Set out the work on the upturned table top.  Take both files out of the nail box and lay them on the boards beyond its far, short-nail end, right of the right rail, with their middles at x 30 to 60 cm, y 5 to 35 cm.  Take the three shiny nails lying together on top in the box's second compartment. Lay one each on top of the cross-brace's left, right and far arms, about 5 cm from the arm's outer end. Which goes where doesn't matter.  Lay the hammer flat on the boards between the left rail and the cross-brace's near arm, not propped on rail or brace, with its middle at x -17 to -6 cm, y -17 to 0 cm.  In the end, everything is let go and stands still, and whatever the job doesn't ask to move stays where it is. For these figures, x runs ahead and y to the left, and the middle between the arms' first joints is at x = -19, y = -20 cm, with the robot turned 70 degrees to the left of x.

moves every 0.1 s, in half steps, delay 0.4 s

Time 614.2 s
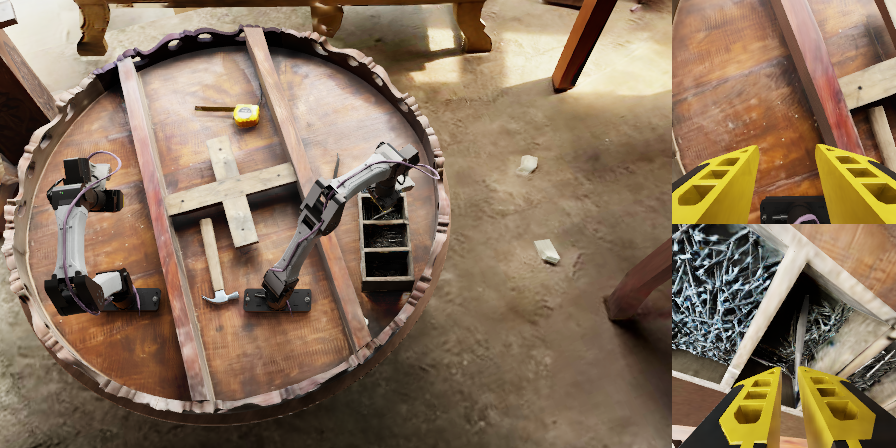C563 R532890462496600497556500417014 L335864451502589545600499498049

R497508499
R499508498
R499508498
R497508499
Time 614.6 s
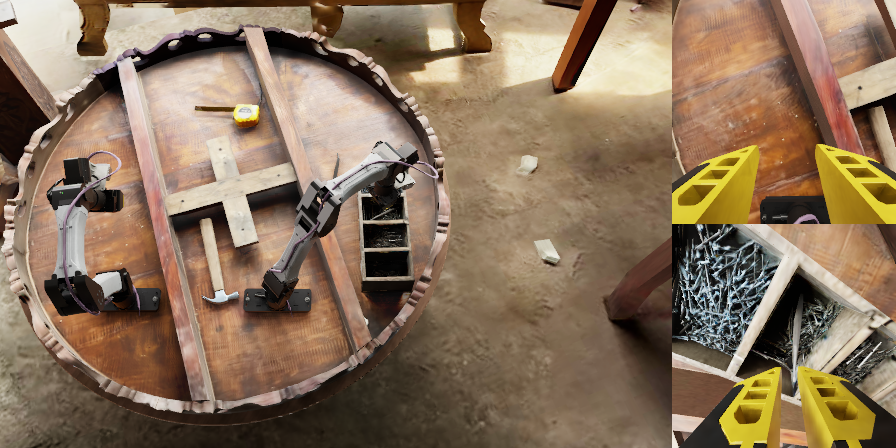C563 R532886461499600499556500417014 L335864451502589545600499498049

R497508499
R497508499
R499508498
R499508498
R499508498
R499508498
R499508498
R497508499
R497508499
R502512499500500500500
R506516498501502497500
R514522500504506492500
R523522502508508487500
R531520503512512482500
R536512507514512478500
R537510512514512478500
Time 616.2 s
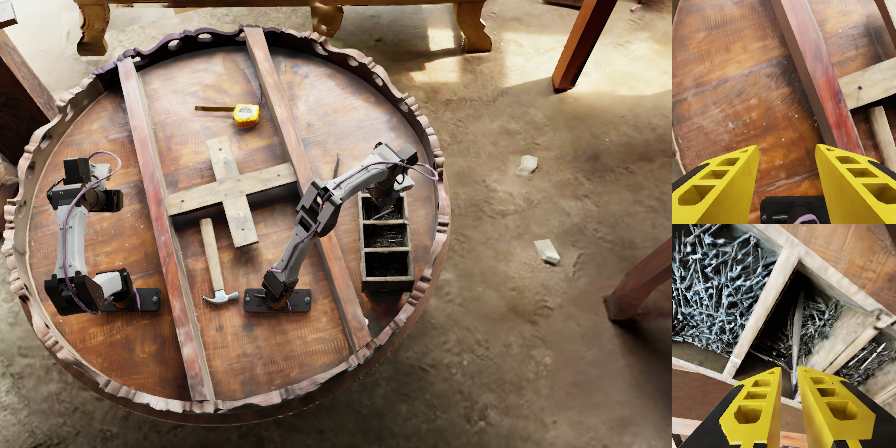C563 R532888461498600499555500417014 L335864451502589545600499498049

R533510514513510480500
R526514514509508484500
R521516510507506488500
R518512509506504491500
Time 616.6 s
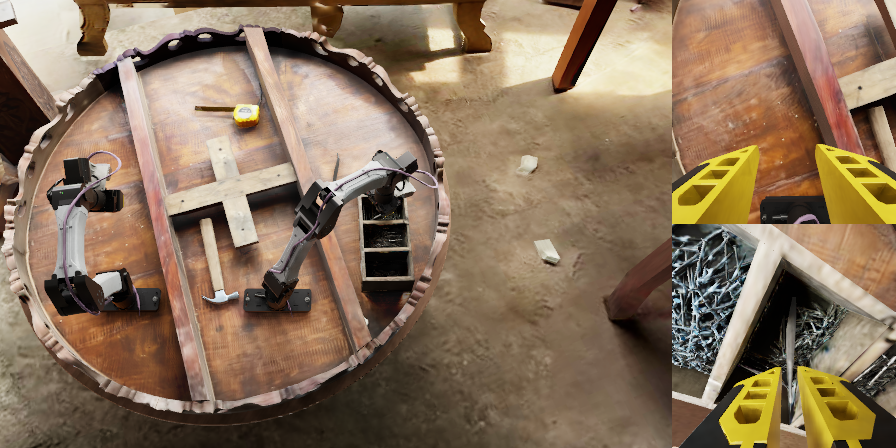C563 R534894459502600501552500415014 L335864451502589545600499498049

R512516507504504492500
R509514503504504495500
R506514501
R504506499
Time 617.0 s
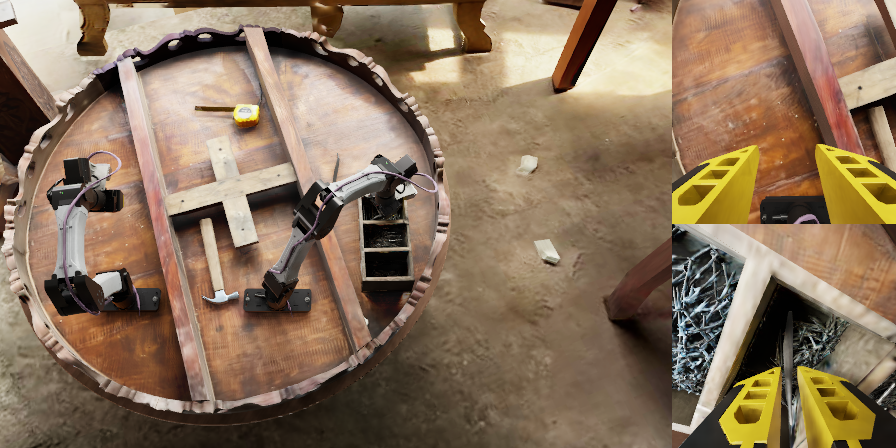C563 R536897460507600504550500414014 L335864451502589545600499498049

R503506498
R502504496
R502504496
R502504496
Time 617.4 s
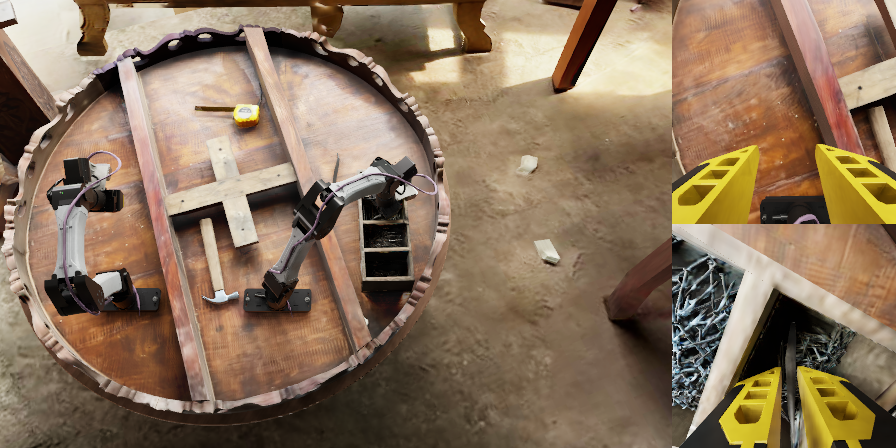C563 R537900461509599506550501413014 L335864451502589545600499498049

R502504496
R502504496
R502504496
R502504496
R501502497
R499502496
R499502496
R499502496
R499502496
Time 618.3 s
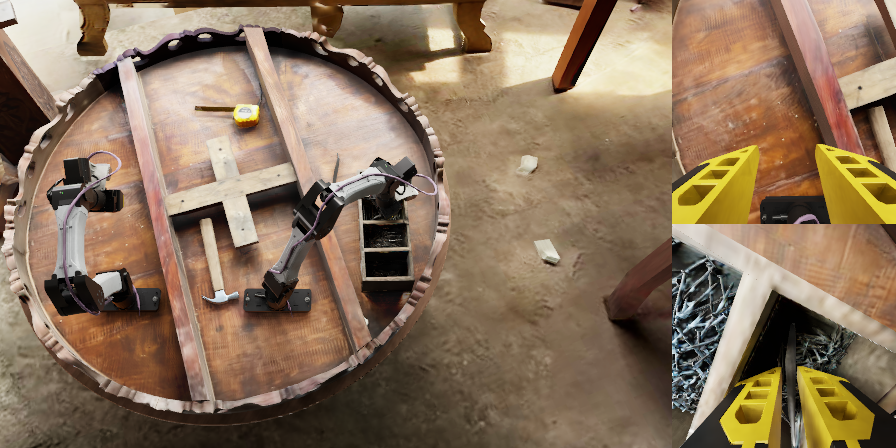C563 R537900461509599506549501413013 L335864451502589545600499498049

R499502496
R499502496
R499502496
R499502496
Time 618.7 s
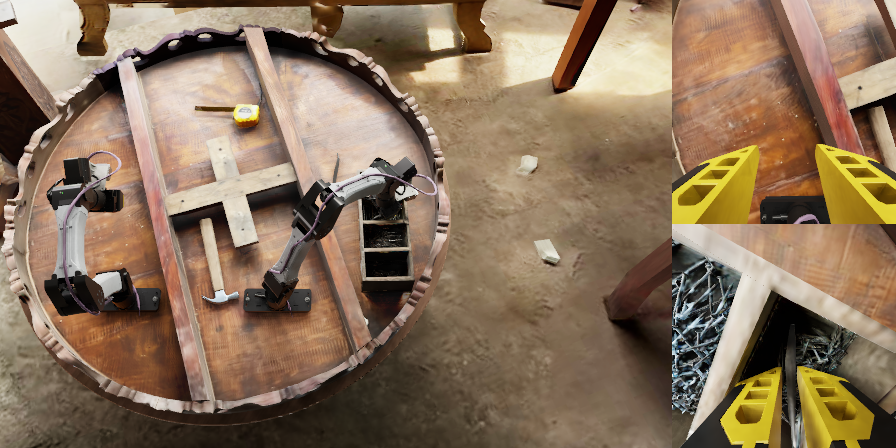C563 R537900461510599506549501413013 L335864451502589545600499498049

R499502496
R499502496
hold
R501502497497500499486
R501502497497500499486
R501500502500500500492
R499500503500498500493
R499500503500498500493
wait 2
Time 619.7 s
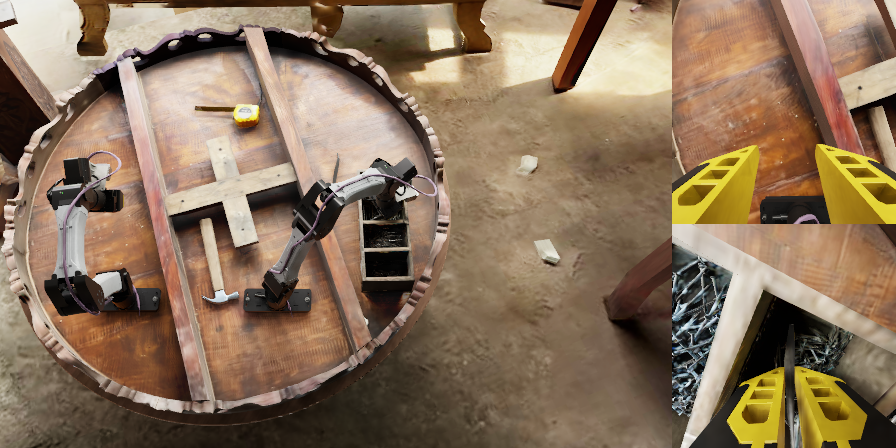C563 R537900461510599506548500412008 L335864451502589545600499498049

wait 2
R499494503
R499488503
R501470502
R499452503
R499412503501494497493
R499380503503488493493
R492362520509476489493
R480354535512468485493
R455392580516458485493
R432434622519452485493
R413472654518446488493
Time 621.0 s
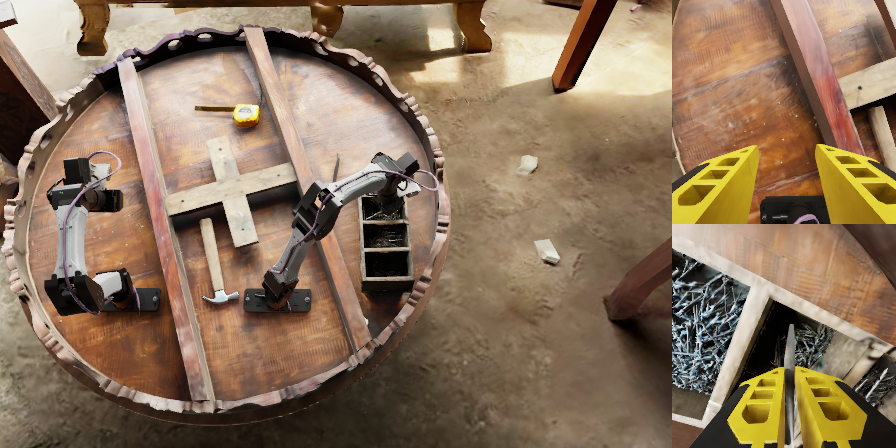C563 R538891461511599505549499413008 L335864451502589545600499498049

R415486669521448488493
R430490673524450486493
R438498678527452487493
R438506678526452488493
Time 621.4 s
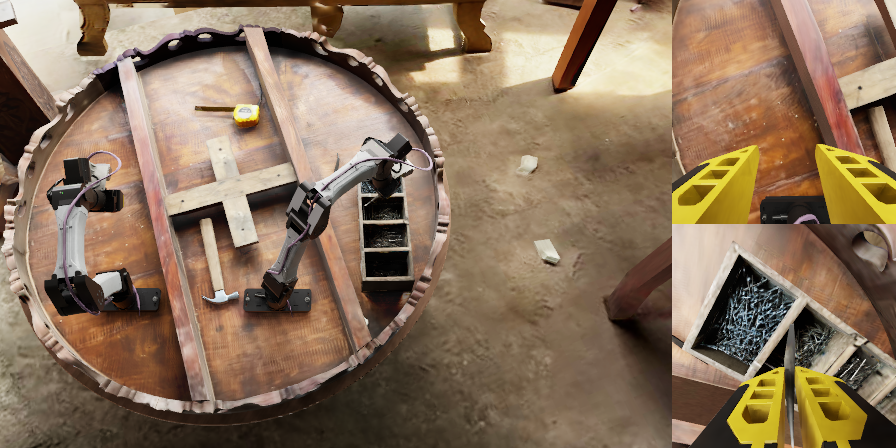C563 R533878470516598511563499423008 L335864451502589545600499498049

R434506676526452488493
R446522651522460493493
R458540621515468497493
R479568584504480502493
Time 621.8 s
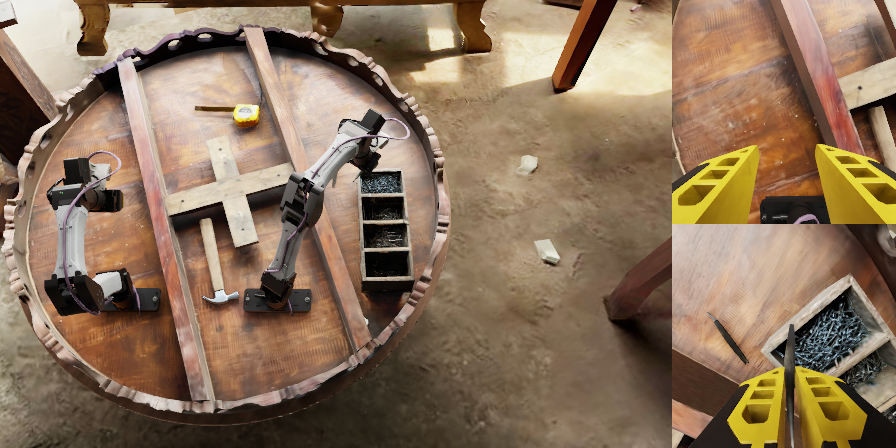C563 R520879493517596521581499441008 L335864451502589545600499498049

R492586560497486507493
R495596547493490507493
R494596542493492507493
R492576539497492507493
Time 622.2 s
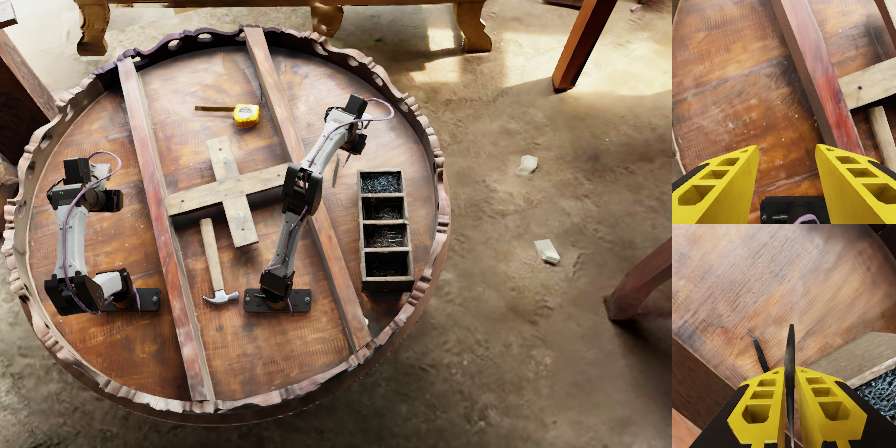C563 R512886512515595527590498456008 L335864451502589545600499498049

R492560534502494503493
R492538532507494503493
R492526532510494501493
R490528528510494501493
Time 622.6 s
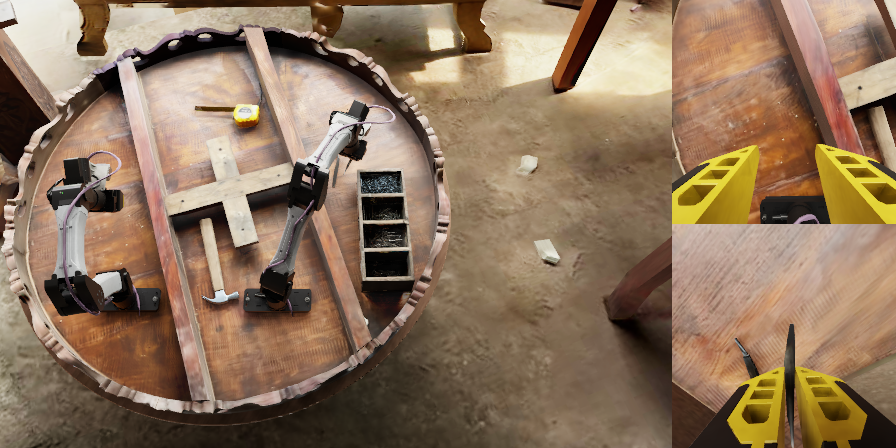C563 R513903515511598519591498458008 L335864451502589545600499498049

R487534523507494503493
R488526525507494503493
R490516528508494502493
R489514527508494502493
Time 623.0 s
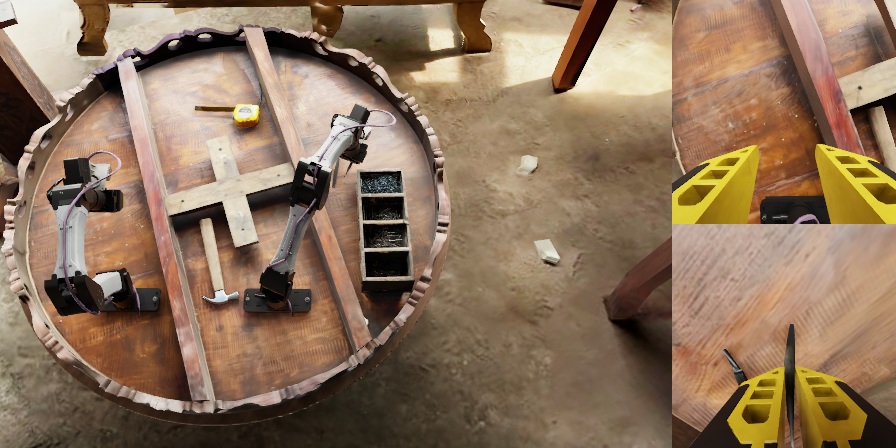C563 R513909516511598518591498458008 L335864451502589545600499498049

R487516523507494503493
R486516522505494504493
R486512522505494504493
R486512522505494504493
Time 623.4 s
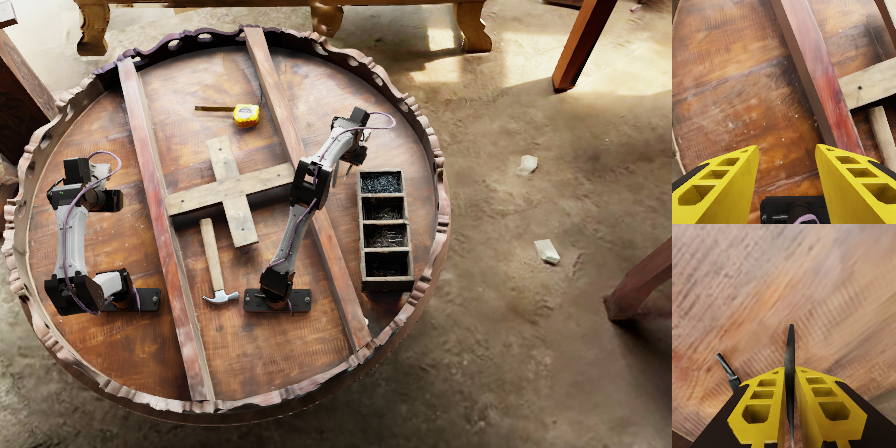C563 R513911516511598518591498458008 L335864451502589545600499498049

R486512522507494503493
R487512520505494504493
R487512520505494504493
R486508522507494503493
R486508522507494503493
R486508522505494504493
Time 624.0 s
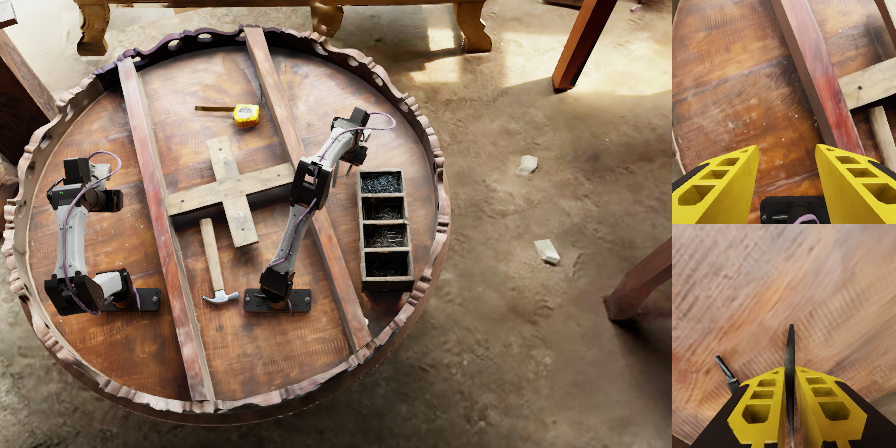C563 R513912516511598518591498458008 L335864451502589545600499498049

R487506523507494503493
R487506523507494503493
R487506523507494503493
R487506523507494503493
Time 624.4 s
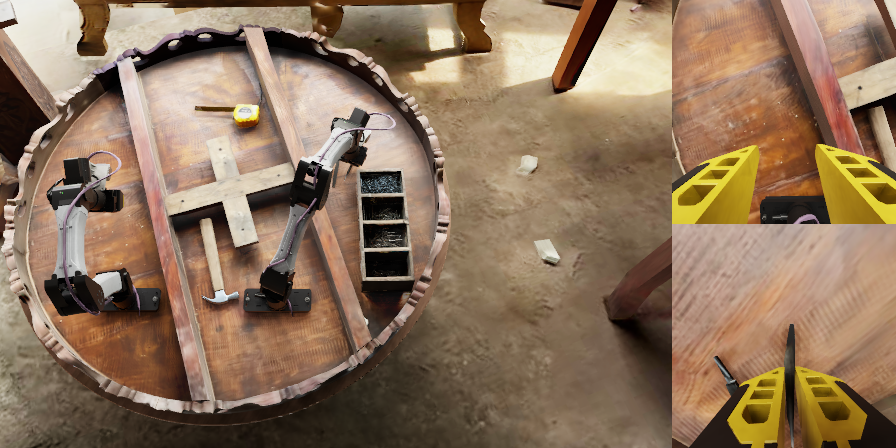C563 R513912516511598518591498458008 L335864451502589545600499498049

R487506523507494503493
R489506519505494504493
R491504516504496502493
R493498514
R494492513
R494492513504496499514
R496490515504496499511
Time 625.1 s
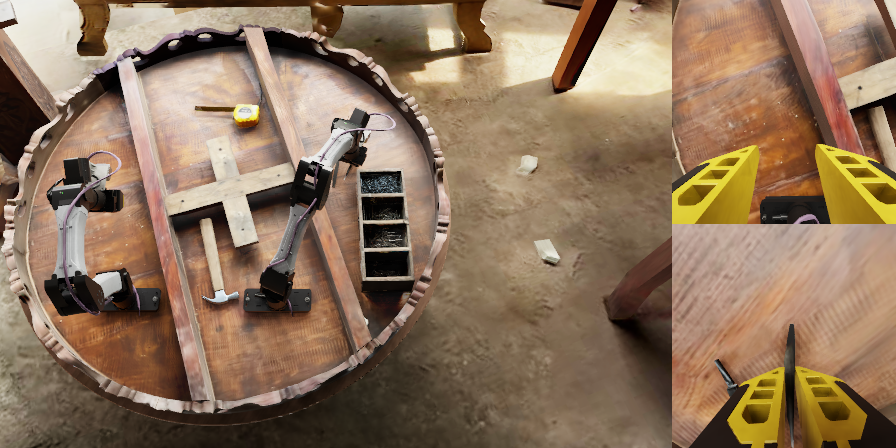C563 R513914517510598519591499459008 L335864451502589545600499498049

R494492513504498499508
R493492512
R495492511
R494494509
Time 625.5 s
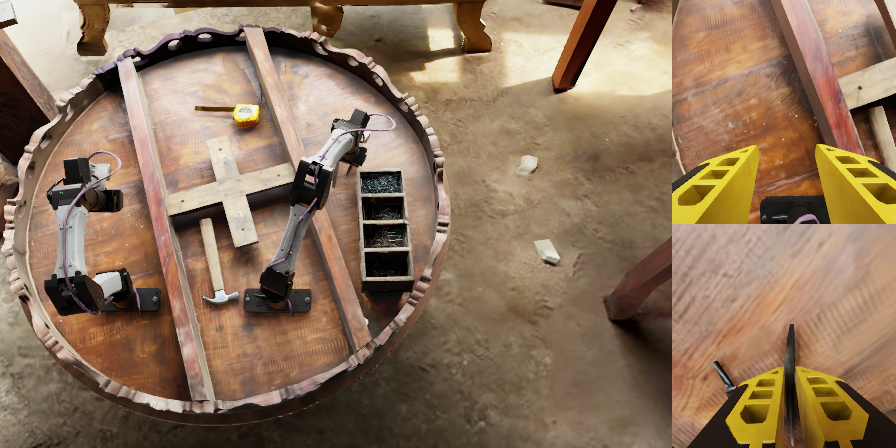C563 R513914517509598519591499459014 L335864451502589545600499498049

R494494509
R494494509
R493494507
R493494507
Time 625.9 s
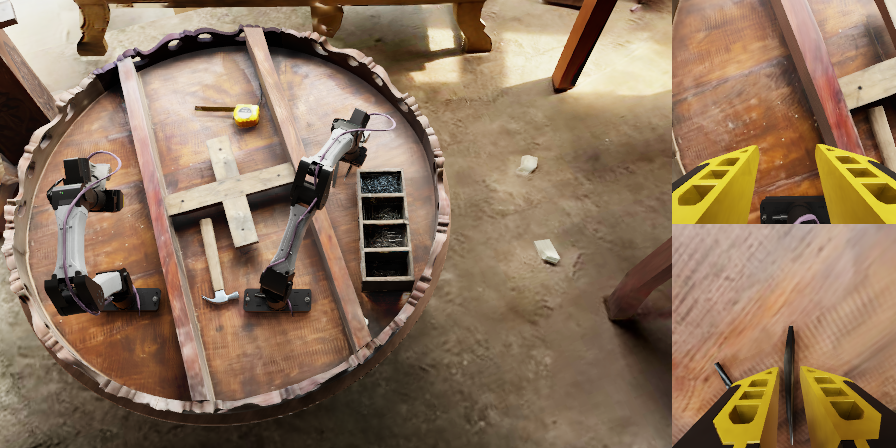C563 R513914518510597520591499459018 L335864451502589545600499498049

R494494509
R493494507
R493494507
R493494507
R493494507
R493494507
R493494507
R493494507
R493494507
R493494507
R493494507
R496494508
R499494506
R502494503
R504494502
R504494502
R504494502
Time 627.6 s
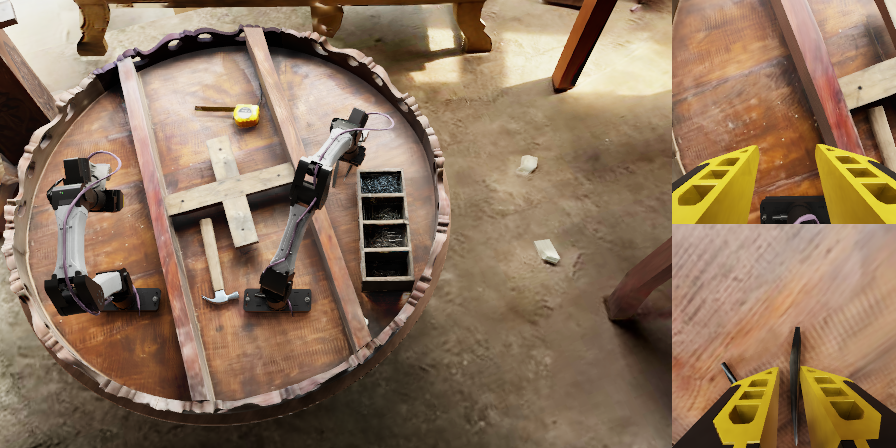C563 R512914518509597521592500460018 L335864451502589545600499498049

R504494502
R502494503
R503496501
R503496501
hold
R502492499
R502484499
R500460493
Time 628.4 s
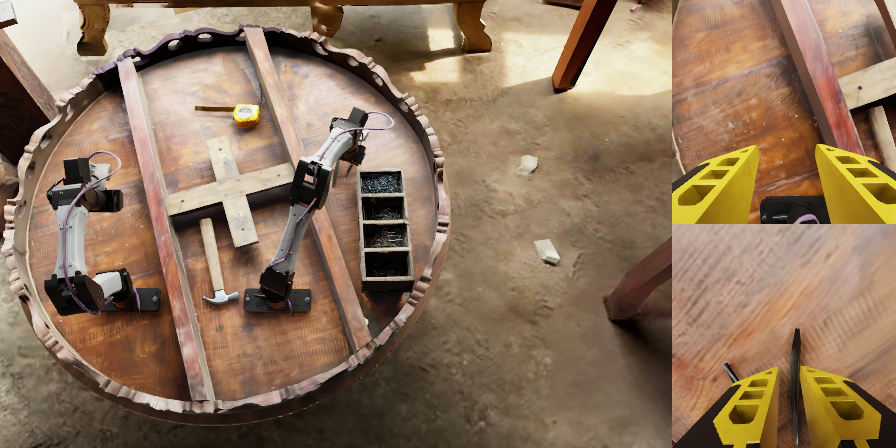C563 R512914519509597521592500460018 L335864451502589545600499498049

R494436484
R485398459
R474356438
R469320424
R467312414
R485354397497512502492
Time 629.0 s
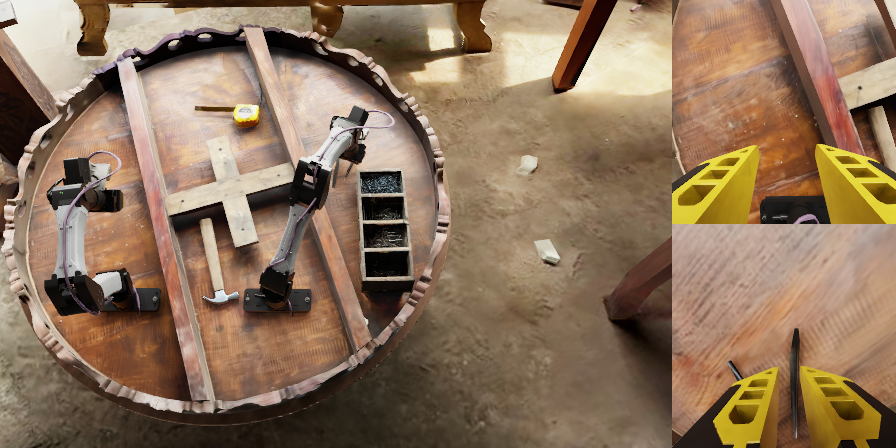C563 R512911518509597520592500460018 L335864451502589545600499498049

R499406376487524509492
R530464353478542514495
R559496336475558517500
R574504329478568517500
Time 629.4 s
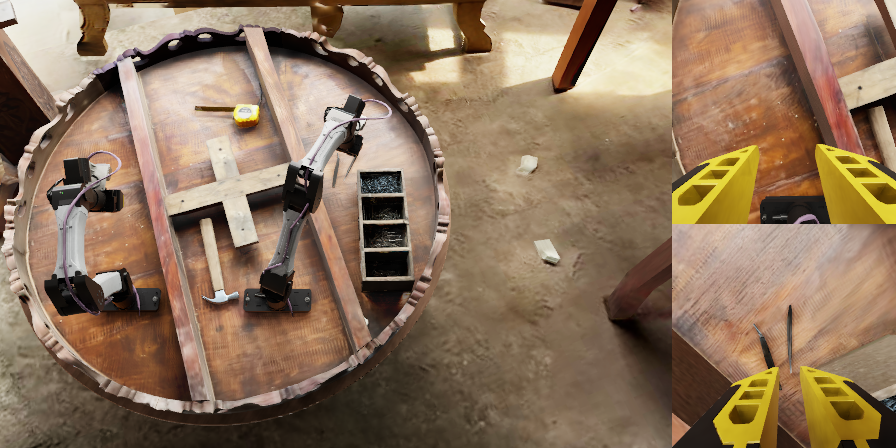C563 R508885511511596525592500460017 L335864451502589545600499498049

R577498334481570515500
R571490340483570511500
R569488344485568510500
R565492342483568511500
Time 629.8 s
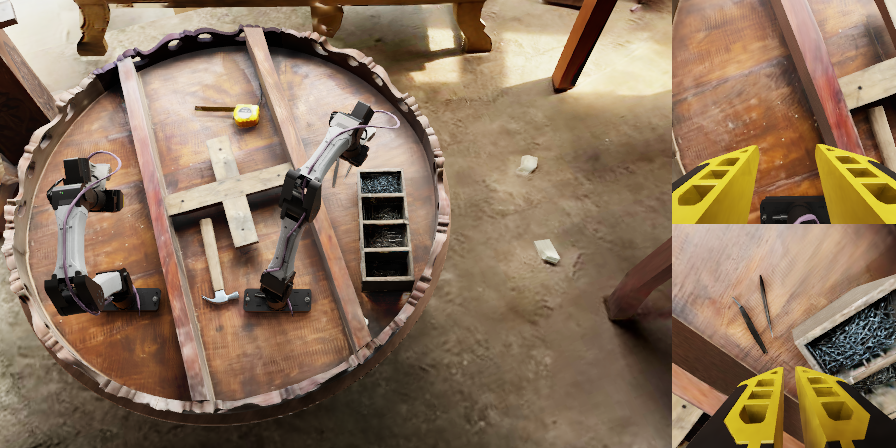C563 R514879492509598516582502443010 L335864451502589545600499498049

R563494338482568512500
R559496343480566513500
R554500349480562513500
R535508386483544511500
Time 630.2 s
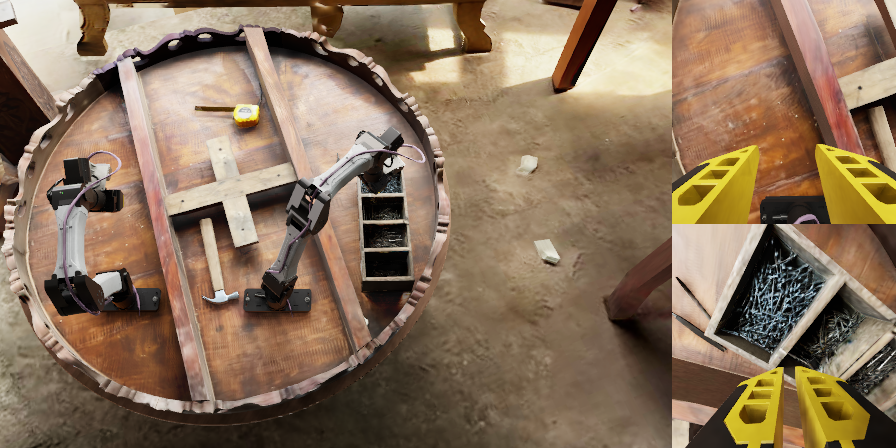C563 R528880469506600507557502418010 L335864451502589545600499498049

R519524420487530509500
R502534448488514508500
R491538468488506508500
R494536473490504507500
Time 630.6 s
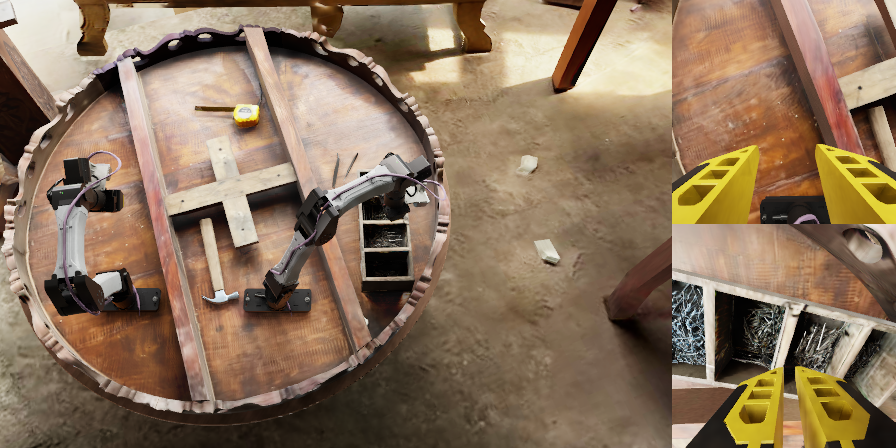C563 R541879446503600500526500403010 L335864451502589545600499498049

R498530475492504503500
R499526477492502503500
R496522476493502504500
R497514478492502503500
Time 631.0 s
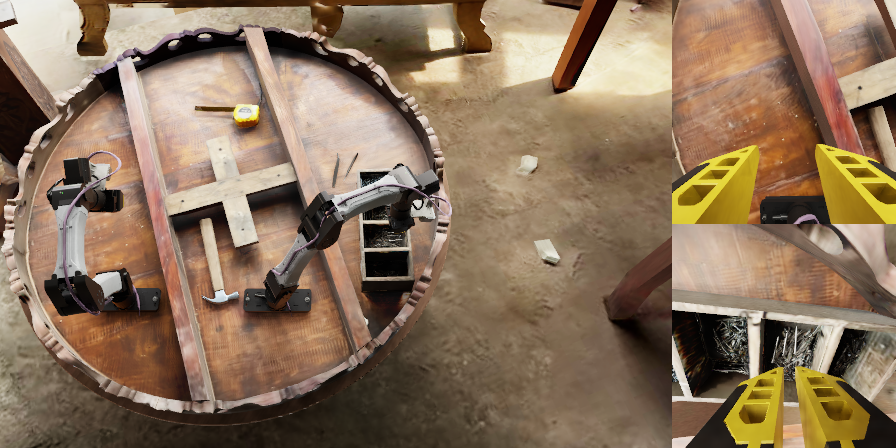C563 R543882439500600497518497402010 L335864451502589545600499498049

R496512479492502503500
R493512478493502504500
R491512479493502504500
R490512478492502506500
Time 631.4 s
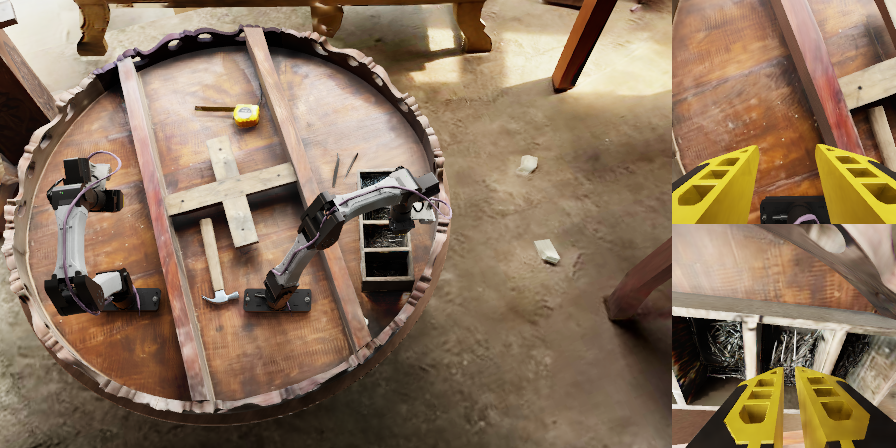C563 R543885439500600497517497401010 L335864451502589545600499498049

R491512479493502504500
R491510479493502504500
R491510479493502504500
R491510479493502504500
